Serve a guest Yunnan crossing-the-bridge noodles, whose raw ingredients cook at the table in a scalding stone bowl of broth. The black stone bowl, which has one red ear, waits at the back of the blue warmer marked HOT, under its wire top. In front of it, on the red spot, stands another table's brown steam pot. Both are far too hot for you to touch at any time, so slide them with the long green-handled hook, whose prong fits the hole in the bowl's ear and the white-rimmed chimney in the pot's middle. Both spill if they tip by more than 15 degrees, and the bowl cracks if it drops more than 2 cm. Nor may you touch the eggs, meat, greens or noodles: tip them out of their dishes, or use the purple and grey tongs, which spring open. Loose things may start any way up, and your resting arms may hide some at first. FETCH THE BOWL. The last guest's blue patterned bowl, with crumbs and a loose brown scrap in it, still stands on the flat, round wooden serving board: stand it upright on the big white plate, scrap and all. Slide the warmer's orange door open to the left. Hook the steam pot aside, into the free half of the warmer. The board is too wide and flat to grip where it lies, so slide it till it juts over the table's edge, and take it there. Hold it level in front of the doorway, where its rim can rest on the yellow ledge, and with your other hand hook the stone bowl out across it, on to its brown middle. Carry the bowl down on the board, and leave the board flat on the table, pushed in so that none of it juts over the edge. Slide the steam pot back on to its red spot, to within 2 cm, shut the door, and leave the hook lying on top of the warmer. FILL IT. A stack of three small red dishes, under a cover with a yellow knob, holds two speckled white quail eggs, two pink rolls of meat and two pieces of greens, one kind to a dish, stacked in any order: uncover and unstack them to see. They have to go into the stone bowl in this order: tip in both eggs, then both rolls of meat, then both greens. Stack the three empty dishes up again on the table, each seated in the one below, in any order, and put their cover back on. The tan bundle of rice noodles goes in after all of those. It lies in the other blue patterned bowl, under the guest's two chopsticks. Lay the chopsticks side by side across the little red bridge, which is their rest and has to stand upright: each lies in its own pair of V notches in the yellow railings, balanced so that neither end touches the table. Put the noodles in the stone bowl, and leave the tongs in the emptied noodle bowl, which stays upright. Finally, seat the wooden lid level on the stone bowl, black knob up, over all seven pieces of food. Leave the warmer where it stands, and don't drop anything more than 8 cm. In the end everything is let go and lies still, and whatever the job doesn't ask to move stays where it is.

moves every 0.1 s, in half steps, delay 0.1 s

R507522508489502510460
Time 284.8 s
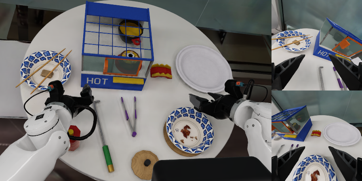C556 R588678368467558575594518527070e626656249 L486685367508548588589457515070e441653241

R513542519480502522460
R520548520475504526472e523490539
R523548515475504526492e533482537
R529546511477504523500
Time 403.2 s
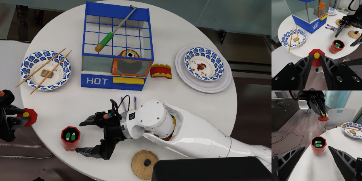C556 R491693327416554503504500600069e615653297 L456684338550572548569500428016e414595242

R479516501
R487506500
R490506502
R487506505
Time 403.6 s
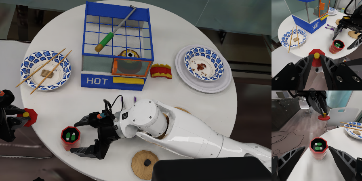C556 R488695328416555502503501600069e612654299 L456684338550572548569500428016e414595242

R486508503
R488506502
R488506502
R489506504
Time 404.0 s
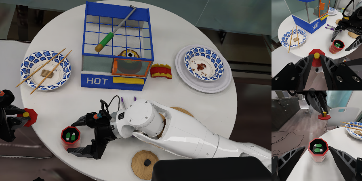C556 R485697328416555502503501600069e609655299 L456684338550572548569500428016e414595242

R491504503
R496502501
hold
hold
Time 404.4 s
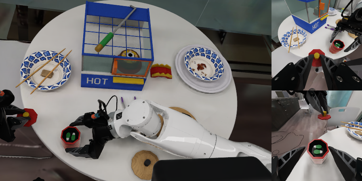C556 R484698328416555502503501600069e608655300 L456684338550572548569500428016e414595242

hold
R499500503502500499460
R498500505502500499460
R499500503500500500460
R499500503500500500460
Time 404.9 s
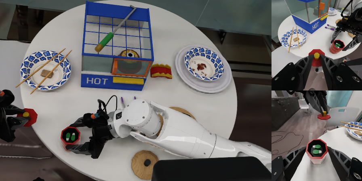C556 R484698329416555502503500600055e608655300 L456684338550572548569500428016e414595242

R500500500500500500460
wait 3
R500480500
R500460500
R528462500501490502490
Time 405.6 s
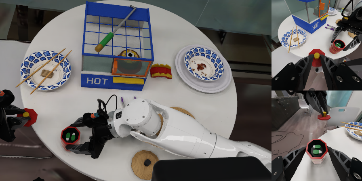C556 R484696329417555502503500600055e609654300 L456684338550572548569500428016e414595242

R558480496501480502490
R560494501501484497490
R558498496499484498490
R565500491500478500490
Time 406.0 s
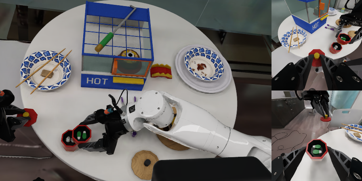C556 R494691328417555493491500600055e616649302 L456684338550572548569500428016e414595242

R573506497502480499490
R570516500502480499490
R572524499499478498490e531464510
R567524503499478498490e524468513
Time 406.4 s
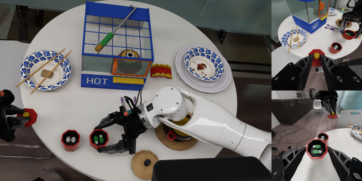C556 R507693325419554479475500597055e624643303 L456684338550572548569500428016e414595242

R555536510499480498490
R541544513499482498490
R530540512499486498490
R521530510502488499490
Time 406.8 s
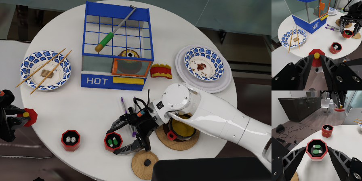C556 R518700327423554467461500592055e625640305 L456684338550572548569500428016e414595242

R517524506502490499490
R508520504
R501518504
R500516500
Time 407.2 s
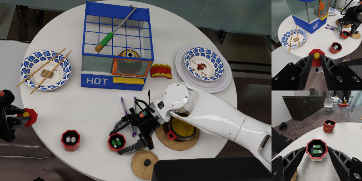C556 R521705328425555463456499590055e623640306 L456684338550572548569500428016e414595242

R499516498
R497514499
R498512501
R500512500
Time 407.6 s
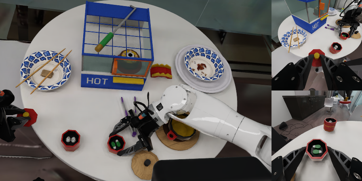C556 R521708328425555463455500590055e622641306 L456684338550572548569500428016e414595242

R500510500
R497506499
hold
hold
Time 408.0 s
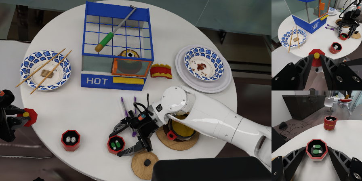C556 R521709328425555463455500590055e622642306 L456684338550572548569500428016e414595242

hold
hold
R500500500498500501515
R500500500498500501515
R500498500500500500513
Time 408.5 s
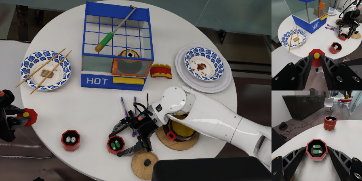C556 R521710328425555463456500590062e621642306 L456684338550572548569500428016e414595242

hold
hold
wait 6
R500474500
R500448500
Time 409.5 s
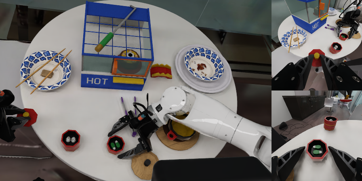C556 R521709328425555463456500590069e622642306 L456684338550572548569500428016e414595242

R477440500501514502500
R454450498500530500500
R437468491498528501500
R433482492499524503500
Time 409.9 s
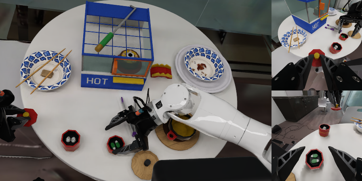C556 R515699329421556475469500595069e625640304 L456684338550572548569500428016e414595242

R435488492499520503500
R462492490499510503500
R468494495499508503500
R466500500498510501500
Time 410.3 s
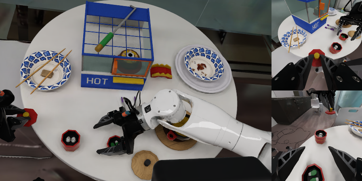C556 R505697328418555485482500598069e622644303 L456684338550572548569500428016e414595242

R462496495499508503500
R470498498501508502500
R475498496498506501500
R480498497498504501500e491502505
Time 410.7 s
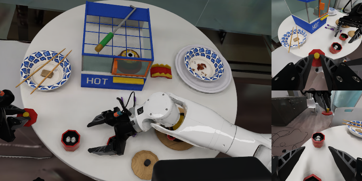C556 R499697329417555491489500599069e619646303 L456684338550572548569500428016e414595242

R482498498499504503500e494500507
R486500497500504500500
R486500497
R483498495498502501500
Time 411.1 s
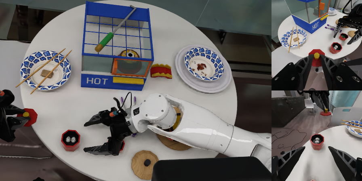C556 R496697329417555494492500600069e618647304 L456684338550572548569500428016e414595242

R486500497
R492500496
hold
hold
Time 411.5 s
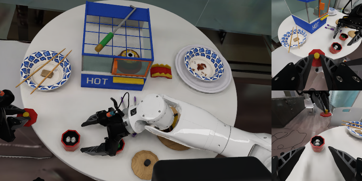C556 R494697329417555494493500600069e616648304 L456684338550572548569500428016e414595242

hold
R487508498500512500500
R475514501500522500500
R467514491499512503500
R470512494
R478514499
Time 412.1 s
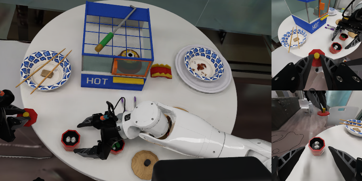C556 R490700329416555502503500600069e614651301 L456684338550572548569500428016e414595242

R489510498
R490508497
R489508498
R487508498
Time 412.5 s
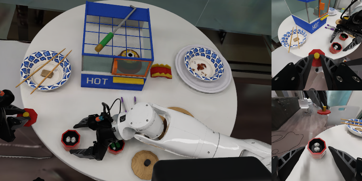C556 R487702329416555502503500600069e611653301 L456684338550572548569500428016e414595242

R489506500
R489506500
R489506500
R491504499
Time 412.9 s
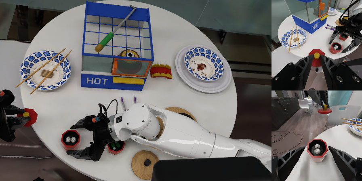C556 R485703328416555502503501600069e609653302 L456684338550572548569500428016e414595242

R496502499
hold
hold
hold
R499500503500500500460
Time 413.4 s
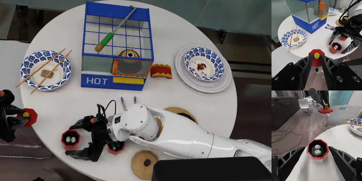C556 R484704328416555502503500600069e608654302 L456684338550572548569500428016e414595242

R499500504500500500460
R501500502500500500460
R500500500500500500460
R500500500500500500460
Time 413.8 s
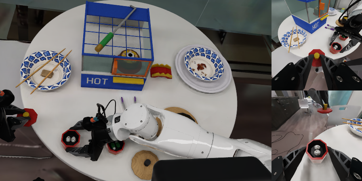C556 R484704329416555502503500600055e608654302 L456684338550572548569500428016e414595242

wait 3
R500480500
R500460500
R525452510
R550458520
